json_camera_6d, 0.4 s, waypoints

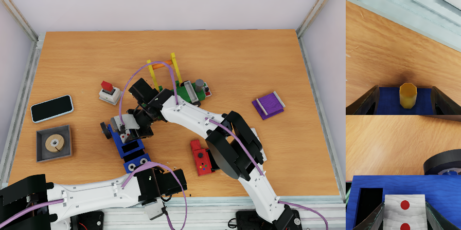R -161 72 849, -67 55 50, -43 -83 35, 36. L -84 217 798, -11 15 98, -91 38 -16, 52. Camera 863, 1 -40 -92
{"right": {"position": [-0.161, 0.072, 0.849], "rotation": [-0.612, -0.021, -0.790, -0.427, -0.833, 0.353], "gripper": 0.036}, "left": {"position": [-0.084, 0.217, 0.798], "rotation": [0.401, 0.911, -0.091, -0.909, 0.384, -0.159], "gripper": 0.052}}

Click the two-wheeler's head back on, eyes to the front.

{"right": {"position": [-0.162, 0.055, 0.815], "rotation": [-0.626, -0.109, -0.772, -0.377, -0.825, 0.422], "gripper": 0.025}, "left": {"position": [-0.070, 0.222, 0.762], "rotation": [0.625, 0.777, -0.080, -0.781, 0.624, -0.034], "gripper": 0.052}}
